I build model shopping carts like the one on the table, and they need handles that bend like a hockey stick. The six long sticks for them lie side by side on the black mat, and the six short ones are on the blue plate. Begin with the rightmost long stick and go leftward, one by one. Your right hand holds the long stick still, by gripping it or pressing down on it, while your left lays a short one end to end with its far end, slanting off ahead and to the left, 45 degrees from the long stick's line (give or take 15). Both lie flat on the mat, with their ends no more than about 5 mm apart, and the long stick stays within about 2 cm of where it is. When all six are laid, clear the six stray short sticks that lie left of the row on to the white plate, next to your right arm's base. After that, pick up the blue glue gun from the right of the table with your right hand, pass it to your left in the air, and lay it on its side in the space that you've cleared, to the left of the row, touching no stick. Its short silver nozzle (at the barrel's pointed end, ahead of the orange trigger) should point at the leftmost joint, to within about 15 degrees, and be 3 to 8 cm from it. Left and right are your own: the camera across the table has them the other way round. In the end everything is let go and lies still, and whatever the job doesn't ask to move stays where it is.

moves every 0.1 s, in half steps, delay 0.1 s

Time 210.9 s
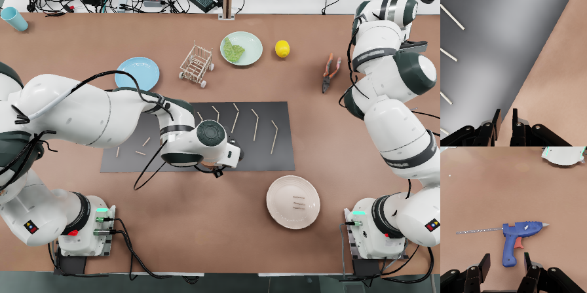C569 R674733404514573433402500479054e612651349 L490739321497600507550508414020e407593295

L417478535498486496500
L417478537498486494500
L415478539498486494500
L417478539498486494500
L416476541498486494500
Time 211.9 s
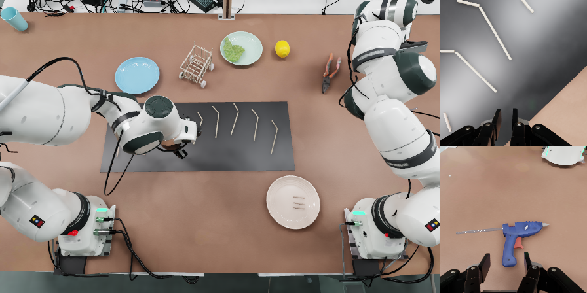C569 R674733404514573433402500479054e612651349 L456738335497600503570504429020e393587286

L420478543500486494500
L420478543500486494500
L422480543500486494500
L422486543500486494500
L424492545500484492500
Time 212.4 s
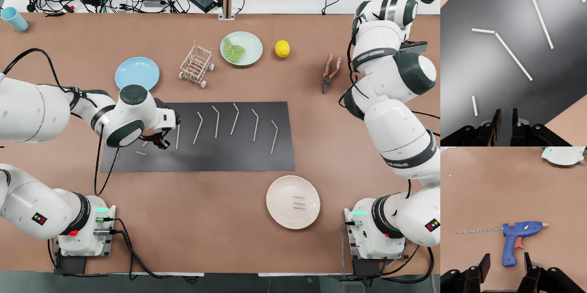C569 R674733404514573433402500479054e612651349 L439738342497600501578503438020e388586284

L426496543500486492500
L441514536500490494500
L459524530500496494500
L477532523
L487536521
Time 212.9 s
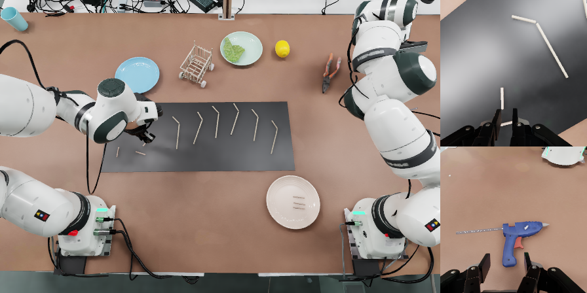C569 R674733404514573433402500479054e612651349 L426741348499600501584501446020e385586285

L493536520500506498500
L497530520498506498500
L501528520500506498500
L503524520500506498500
L505524520500506498500
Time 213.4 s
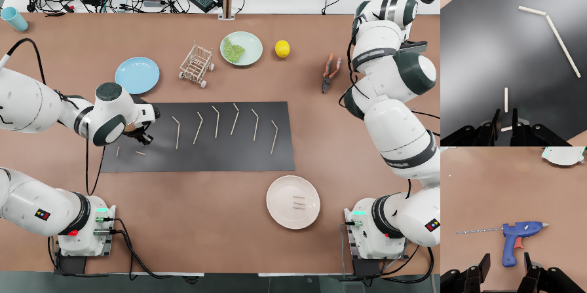C569 R674733404514573433402500479054e612651349 L423746348499600500585501447020e387587290

L505522520500506498500
L505520520500506500500
L505520520500506500500
L507516520
L509510522
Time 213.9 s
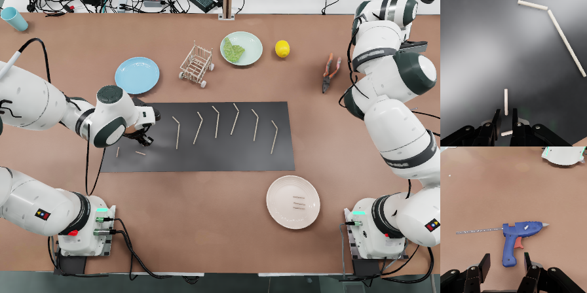C569 R674733404514573433402500479054e612651349 L423749348499600500584501446020e388588294

L509506522
L509504522
L509504524
L509504524
L509504522
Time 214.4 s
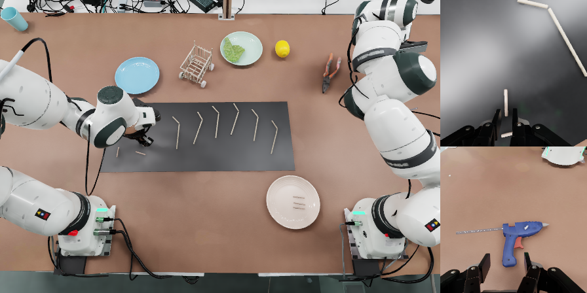C569 R674733404514573433402500479054e612651349 L423750348499600500584501445020e389588295

L507504516
L504504508
hold
hold
hold
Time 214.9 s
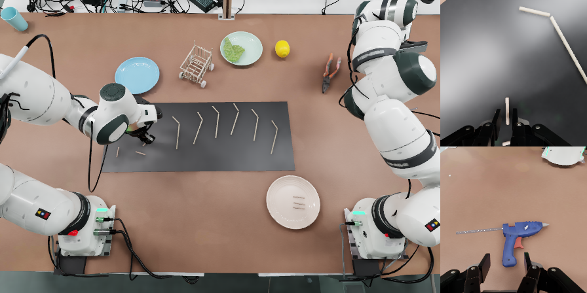C569 R674733404514573433402500479054e612651349 L424751351500600500584500445020e390589298

L498496498
L498496498
L498496498
L498496498
L498496498
L498496498
L498496498
